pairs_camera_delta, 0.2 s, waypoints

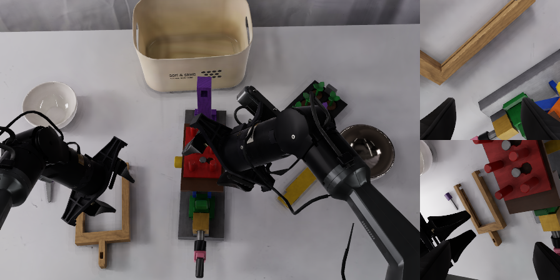R -4 37 818, -58 24 78, 70 63 33, 73. L -169 94 909, 40 37 84, 52 -84 12, 56. Camera 968, 0 -45 -89

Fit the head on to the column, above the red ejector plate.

R: position x=-8 y=-6 z=-40 rotation rx=-1.3 ry=-10.5 rz=+6.8 grip=+1 | L: position x=+0 y=+1 z=+8 rotation rx=+3.3 ry=-0.2 rz=+13.5 grip=-8
